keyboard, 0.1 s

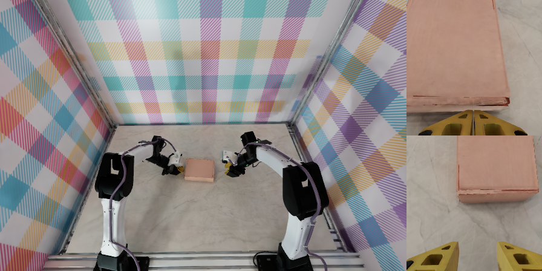R 109 774 431, -60 80 4, 9 2 100, 29. L -117 821 452, 77 63 -11, -11 -4 -99, 0. Camera 860, -1 77 64, 100 1 0

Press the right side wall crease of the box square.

L> d1
